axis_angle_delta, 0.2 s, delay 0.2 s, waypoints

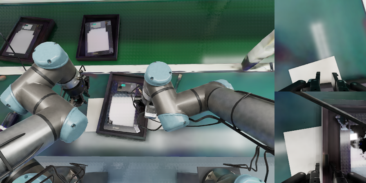R 321 -37 37, 1 7 -100, 14 99 7, 23. L 340 229 106, 1 0 -100, 95 -30 0, 26. Camera 74 -14 779, 40 3 -91, 0 -100 -4

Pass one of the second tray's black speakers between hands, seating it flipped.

right position: 2.3 -6.1 6.2; rotation: -0.05 0.02 -1.00 17.9; gripper: 2.4
left position: -7.2 -13.1 -0.8; rotation: 0.00 0.00 -1.00 27.1; gripper: 2.6
